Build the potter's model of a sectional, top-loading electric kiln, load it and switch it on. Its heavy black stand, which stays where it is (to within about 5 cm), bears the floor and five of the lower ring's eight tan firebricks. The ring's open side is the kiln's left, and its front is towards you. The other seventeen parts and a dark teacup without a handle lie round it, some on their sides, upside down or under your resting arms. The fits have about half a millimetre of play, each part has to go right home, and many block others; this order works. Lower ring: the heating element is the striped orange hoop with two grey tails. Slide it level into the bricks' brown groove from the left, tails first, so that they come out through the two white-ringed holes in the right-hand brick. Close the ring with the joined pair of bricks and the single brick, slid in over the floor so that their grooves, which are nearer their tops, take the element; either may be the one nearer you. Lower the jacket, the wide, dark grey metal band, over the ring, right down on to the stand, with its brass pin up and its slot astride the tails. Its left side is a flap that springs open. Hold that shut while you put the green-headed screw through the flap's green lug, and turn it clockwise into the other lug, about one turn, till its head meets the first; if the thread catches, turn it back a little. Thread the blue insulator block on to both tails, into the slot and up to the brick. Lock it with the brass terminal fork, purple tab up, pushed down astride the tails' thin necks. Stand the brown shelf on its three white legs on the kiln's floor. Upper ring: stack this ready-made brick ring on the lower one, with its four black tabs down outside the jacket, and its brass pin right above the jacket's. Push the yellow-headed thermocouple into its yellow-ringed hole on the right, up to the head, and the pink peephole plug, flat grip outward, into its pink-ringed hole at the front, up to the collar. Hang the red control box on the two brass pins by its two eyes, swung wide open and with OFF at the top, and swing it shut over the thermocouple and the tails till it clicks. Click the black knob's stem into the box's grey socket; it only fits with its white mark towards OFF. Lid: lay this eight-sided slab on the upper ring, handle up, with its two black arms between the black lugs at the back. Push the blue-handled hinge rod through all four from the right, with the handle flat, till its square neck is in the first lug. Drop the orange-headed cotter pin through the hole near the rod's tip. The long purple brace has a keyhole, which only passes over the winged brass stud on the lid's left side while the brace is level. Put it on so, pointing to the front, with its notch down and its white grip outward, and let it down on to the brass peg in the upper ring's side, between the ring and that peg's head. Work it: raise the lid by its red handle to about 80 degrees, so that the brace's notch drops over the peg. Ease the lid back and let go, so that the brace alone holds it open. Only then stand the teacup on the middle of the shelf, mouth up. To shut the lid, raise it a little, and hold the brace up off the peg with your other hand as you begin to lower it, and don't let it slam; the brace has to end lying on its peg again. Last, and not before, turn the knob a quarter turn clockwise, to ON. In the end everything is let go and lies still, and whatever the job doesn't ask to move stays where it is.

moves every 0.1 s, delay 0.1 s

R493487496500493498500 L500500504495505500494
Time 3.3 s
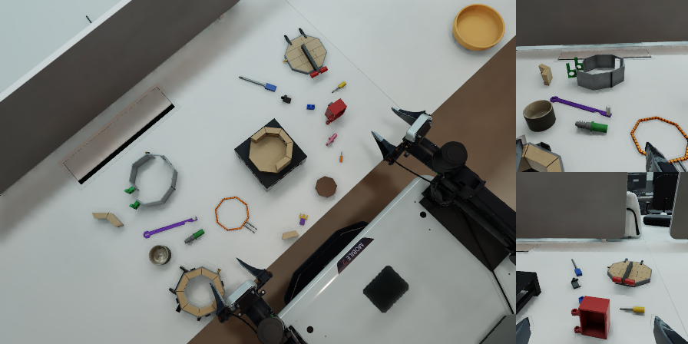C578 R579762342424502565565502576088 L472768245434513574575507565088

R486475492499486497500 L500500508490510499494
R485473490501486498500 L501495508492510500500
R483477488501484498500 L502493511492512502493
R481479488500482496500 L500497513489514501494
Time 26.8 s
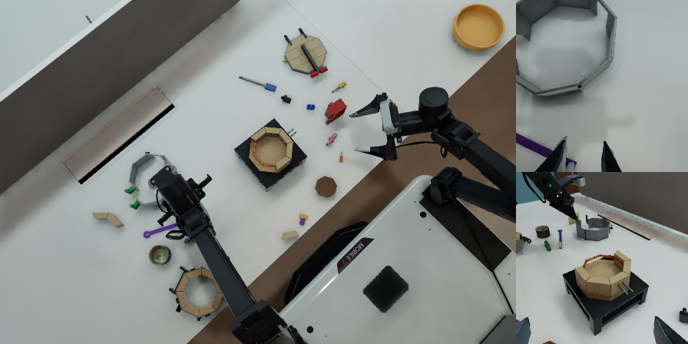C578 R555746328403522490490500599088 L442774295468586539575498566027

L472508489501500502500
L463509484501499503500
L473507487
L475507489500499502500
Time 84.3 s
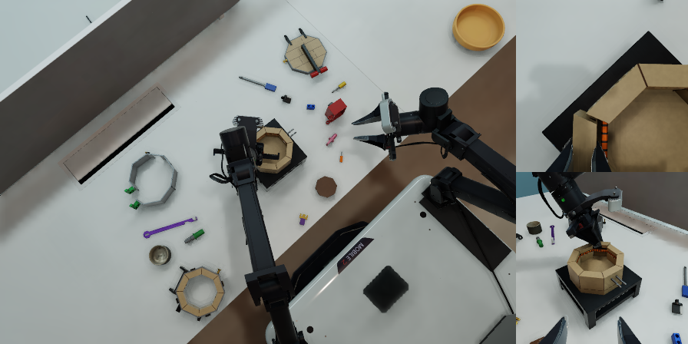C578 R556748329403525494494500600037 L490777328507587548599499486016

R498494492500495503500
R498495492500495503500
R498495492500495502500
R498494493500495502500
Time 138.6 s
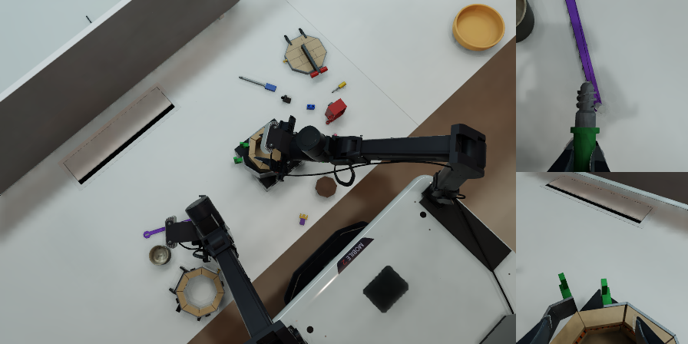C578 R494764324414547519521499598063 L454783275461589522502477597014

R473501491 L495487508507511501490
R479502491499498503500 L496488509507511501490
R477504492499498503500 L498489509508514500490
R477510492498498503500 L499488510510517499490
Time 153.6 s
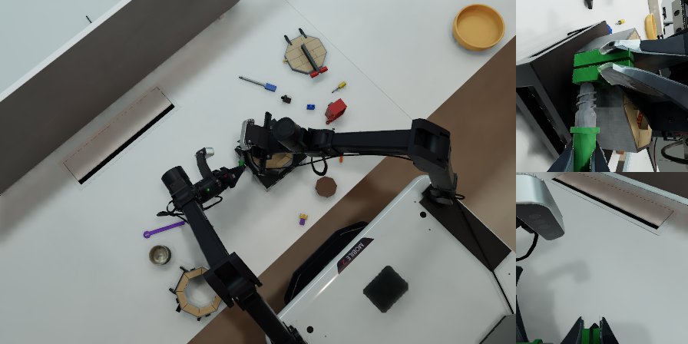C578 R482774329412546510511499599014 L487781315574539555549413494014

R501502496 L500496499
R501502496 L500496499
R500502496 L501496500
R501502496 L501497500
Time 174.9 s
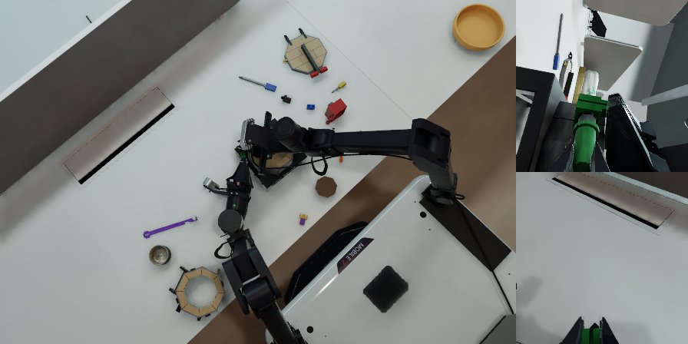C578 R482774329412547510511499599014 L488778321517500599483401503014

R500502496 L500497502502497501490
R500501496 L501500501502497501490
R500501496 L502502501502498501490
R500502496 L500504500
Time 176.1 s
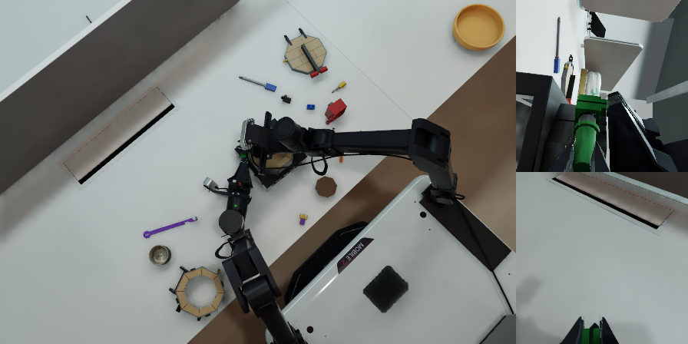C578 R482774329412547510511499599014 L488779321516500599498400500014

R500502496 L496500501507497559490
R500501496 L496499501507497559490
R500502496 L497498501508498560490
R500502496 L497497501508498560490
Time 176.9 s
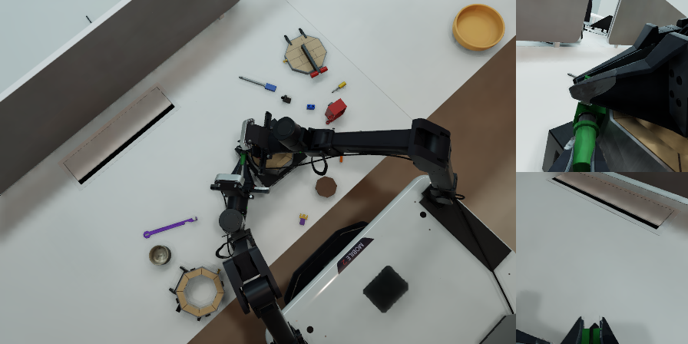C578 R482774329412547510511499599014 L485781322514504599598484487014

R500502496 L499495502509499561490
R500501496 L501495502509500561490
R500502496 L501496502508500561490
R500502496 L501497501508500560490
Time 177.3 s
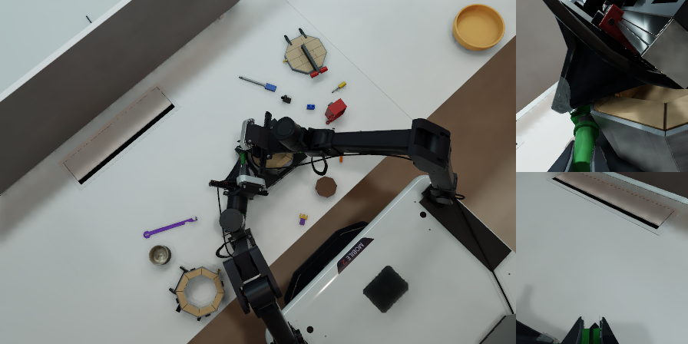C578 R482774329412547510511499599014 L484780323511504599583555489014

R500501496 L502497501508500560490
R500501496 L502497501506501539490
R500502496 L502498500503501518490
R500502497 L502498500502501506490
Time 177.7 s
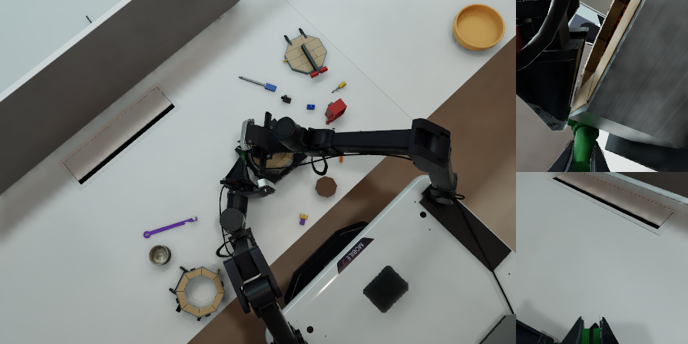C578 R482774329412547509510499599014 L483778323510503599538592493014

R500501497 L502498500
R500501496 L502498500
R500502497 L502498500
R500502497 L502498500
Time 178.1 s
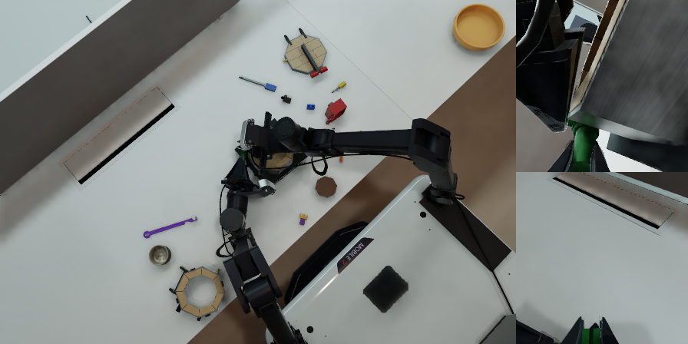C578 R482774329412547509510499599014 L484778323510503599536593494014

R500502496 L502498500
R500501496 L502498500
R500501497 L502498500
R500502497 L502498500
R500502496 L502498500
R500501497 L502498500
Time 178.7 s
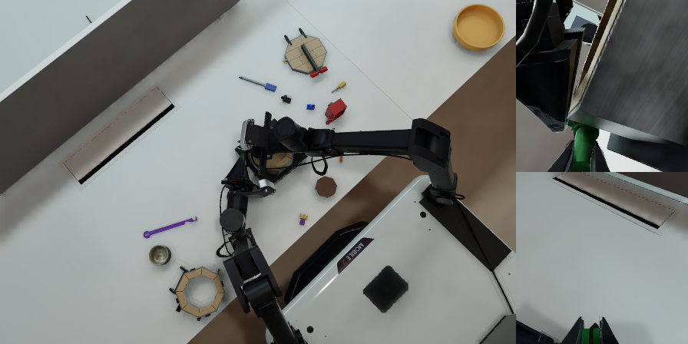C578 R482774329412547509510499599014 L484778323510503599535593494014

R500502497 L502498500
R500502496 L502499500
R500501497 L502499500
R500501497 L502499500
R500502497 L502499500
R500502497 L501498500
R500501497 L502499500
R500501497 L502499500
R500502497
R500502497
R500501497
R500501497
R500502497 L501499500500501500514
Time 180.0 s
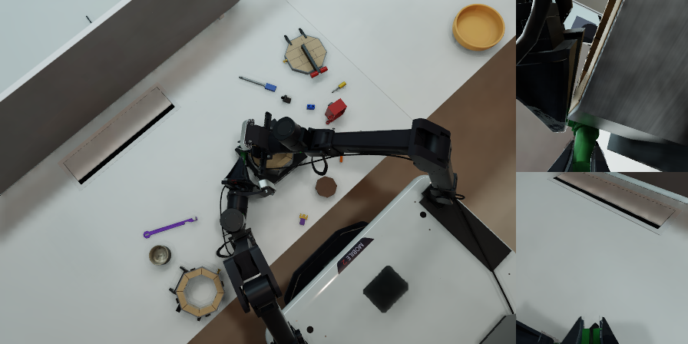C578 R482774329412547509510499599014 L484778323510502599535594494014

R500501497 L501499500500501500511
R500501497 L498501500497500478507
R500502497 L494505499492498457500
R500502497 L494505499491499444500
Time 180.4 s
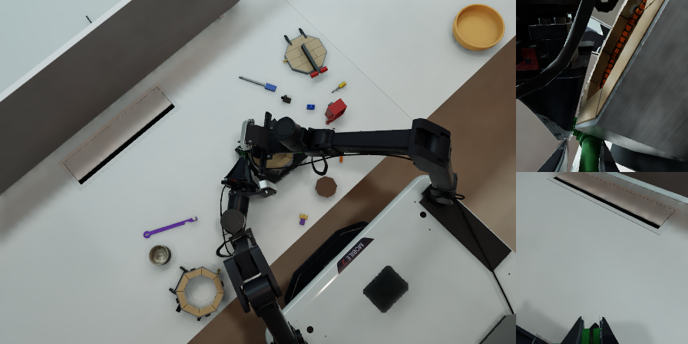C578 R482774329412547509510499599014 L485777323513500599547588494024

R500501497 L495506500490499440500
R500501497 L496506500490500439500
R500502497 L496507500490500439500
R500502497 L496506500490500439500
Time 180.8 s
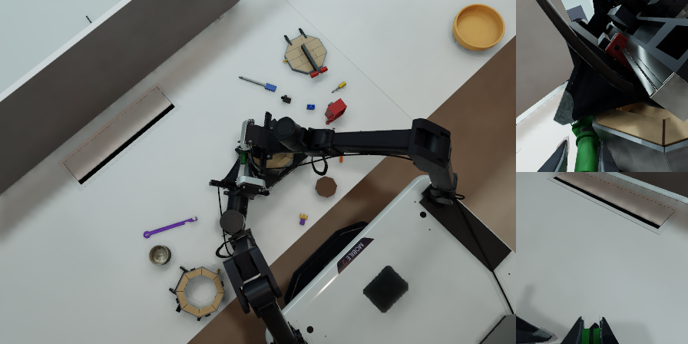C578 R482774329412547509510499599014 L485778322514500599592536487024

R500501497 L495506499490499440500
R500501497 L495507499490499440500
R500502497 L494507499490499440500
R500502497 L494506500490499439500
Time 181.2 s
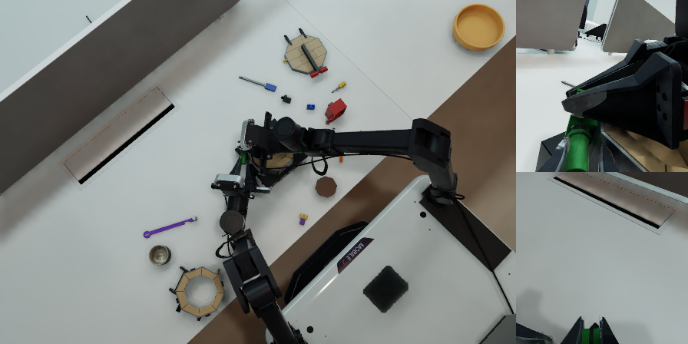C578 R482774329412547509510499599014 L487778322516499599592465485024

R500501497 L495509500489500439500
R500501497 L497510499489501439500
R500501497 L499510499489502439500
R500501498 L501510499489502439500
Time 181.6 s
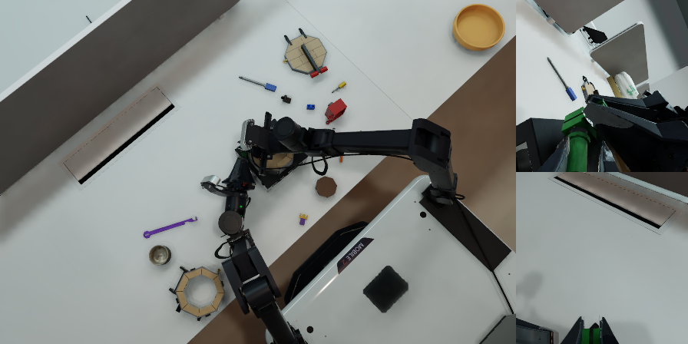C578 R482774329412547509510499600014 L486777322513497599546411491024

R499501498 L503510499490503439500
R499501498 L506509499492503459500
L508507500495504480500
L509507500497504493482
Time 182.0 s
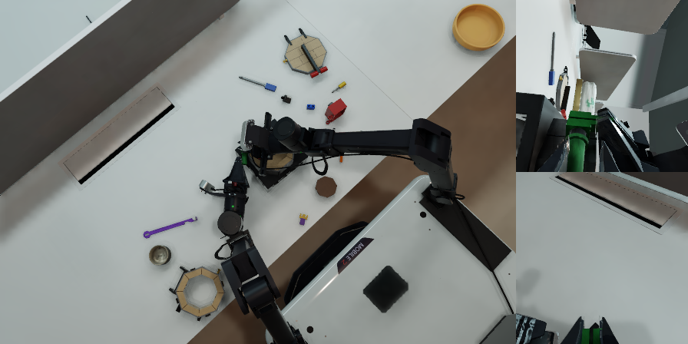C578 R482774328412547508509499600014 L485777321510497599489401498024

L509506500497504497482
L509503500499504498491
L509499501500504500500
L508499501500504500500
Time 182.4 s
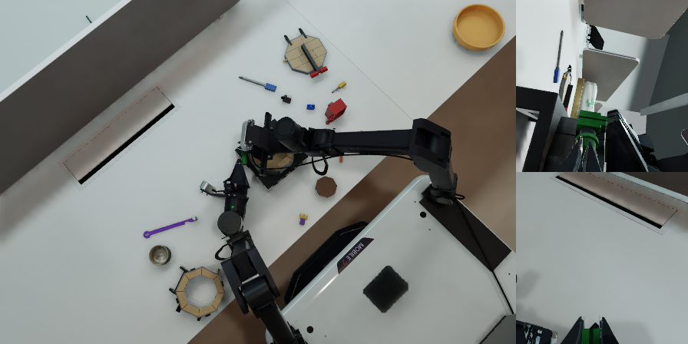C578 R482774328412547508509499600014 L485779321510500600484401501005

L508499501500504500500
L509499501502504521500
L509499502504504542500
L509499502505503555500
L509501502504503558500
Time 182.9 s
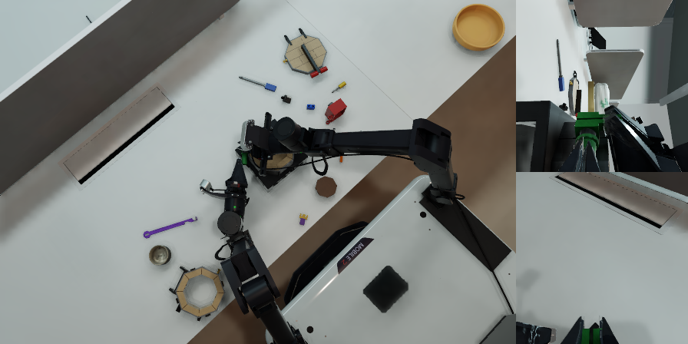C578 R482774328412547509509499600014 L484779321510499599516401497003

L509504502503502558500
L508506502503502558500
L507509502502501557500
L505510501502500557500
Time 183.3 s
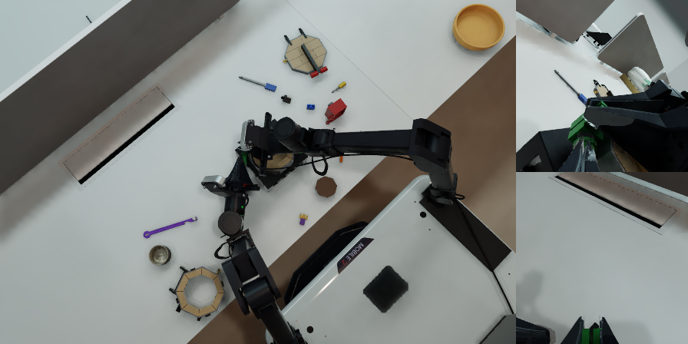C578 R482774328412547509509499600014 L485777322513497599578438488003

L503512501501498556500
L501514501501497556500
L498514501501496556500
L495514501502495556500
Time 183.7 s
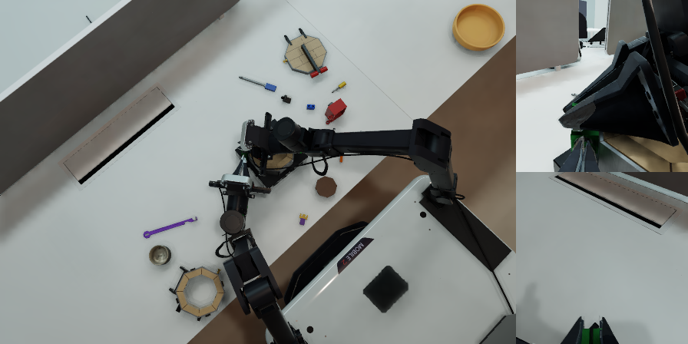C578 R482774328412547509509499600014 L486775322516497599599507485003

L492515500502494556500
L489514500502493556500
L489514501503492556500
L489514501502492556500
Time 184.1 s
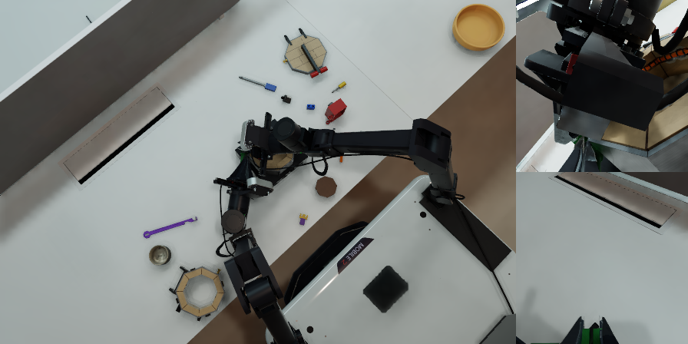C578 R482774328412547509510499600014 L487774323517497599568573491003

L489515501499493535500
L488517501496493514500
L488517501494493501500
L488517501493494498500
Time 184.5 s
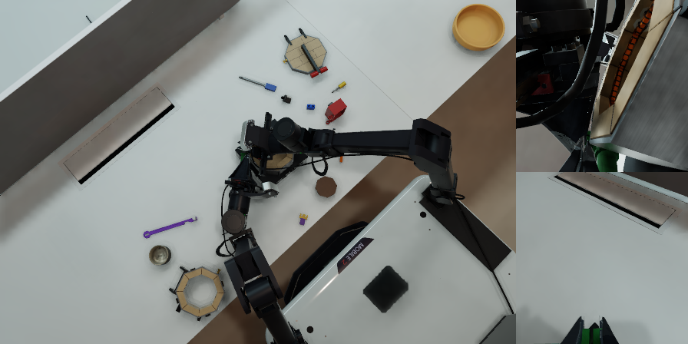C578 R482774329412547509510499600014 L487773323517496599533595499002

L488518501493494497500
L488518500493494496500
L488518500493494496500
L488518500493494496500
L488517500493494496500
L488518500493494496500
L488518500493494496500
L488517500493494496500
L488518500493494496500
L488518500493494496500
L488517500493494496500
L488518500493494496500
L488518500493494496500
L488517500493494496500
L488518500493494496500
L488518500493494496500
L488518500493494496500
L488517500493494496500
L488517500493494496500
L490517501493495496500
L490517501493495496500
L492512500495496497500
L495508500497497498500
L498504500498499499500
L499500500500500500500
L498501500
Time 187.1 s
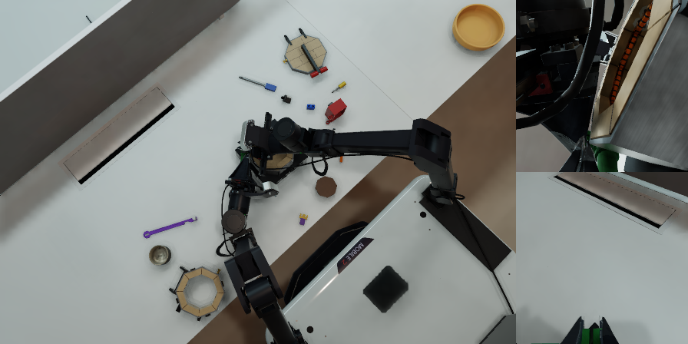C578 R482774329412547509510499600014 L488773323517496598532595499002

L496502500
L492504492498497499500
L490505484498497499500
L491504482499497499500
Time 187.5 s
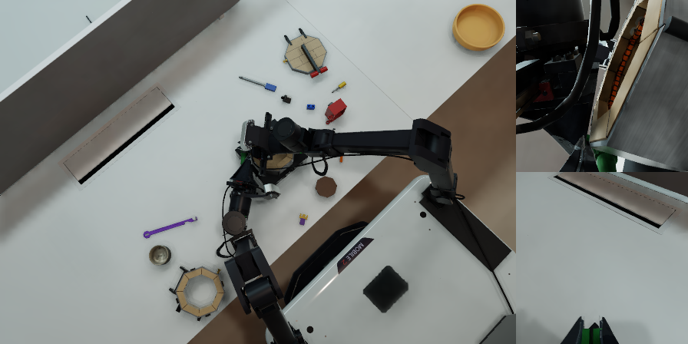C578 R482774329412547509510499600014 L488773321518496598532595498002

L492502484
L494500487
L494499492
L495500497
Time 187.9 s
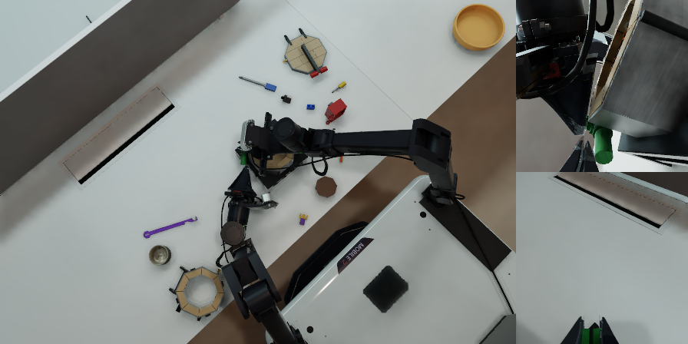C578 R482774329412547509510499600014 L487773315518495598532595499002

L495501499
L495502500497498491505
L495503500496498483505
L494504500495499478506
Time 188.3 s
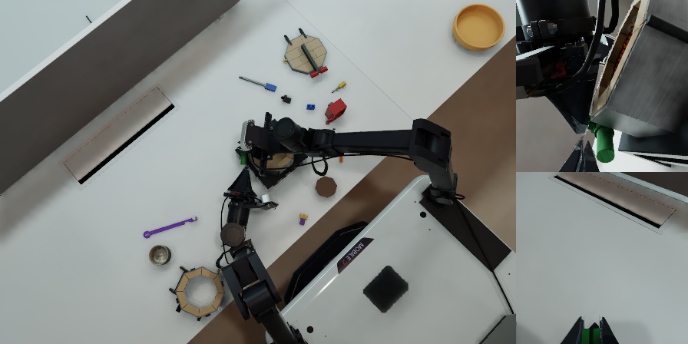C578 R482774329412547509510499600014 L487773315518495598537593498003

L494504500495498476505
L494505500495498476505
L494505500495498476500
L494506500495498476500
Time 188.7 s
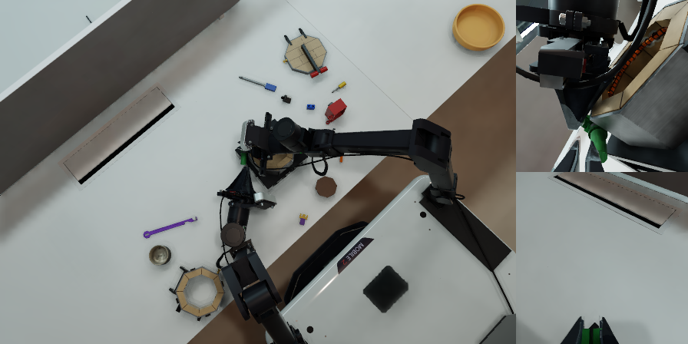C578 R482774328412547509510499600014 L487774315517495598560580493009

L494506500494498476500
L494506500494497476505
L494507500494497475505
L494506500494497475505
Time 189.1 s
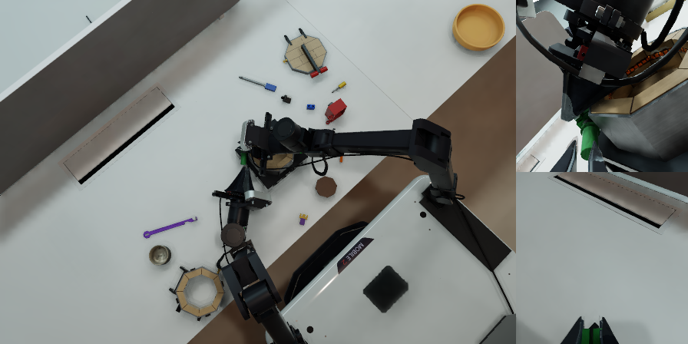C578 R482774328412547509510499600014 L487775315516496599580559489013

L494506500495498476500
L494506501495498476500
L494506501495498476500
L494506500494498476506
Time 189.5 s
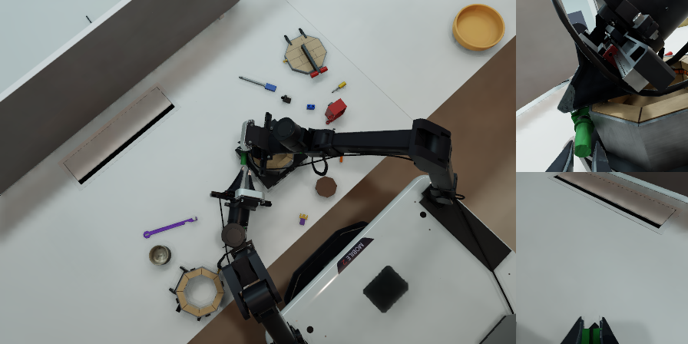C578 R482774328412547509510499600014 L487776315515497599593534487016

L494507500494498476506
L494507500494498476505
L494506500494497476500
L495506501494497476500
